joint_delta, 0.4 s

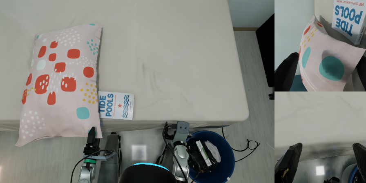R joints -6 -1 -5 -20 -3 41 6, 278 -144 73, 80 6 -60, 4 -100 -5, 77. L joints 24 16 -6 -13 72 6 20, 186 218 126, 97 9 -22, -22 -4 -98, 78. Camera 161 22 915, 29 5 -96, 14 -99 0

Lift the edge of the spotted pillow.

R499500500500500500500501 L454475473496538525455500
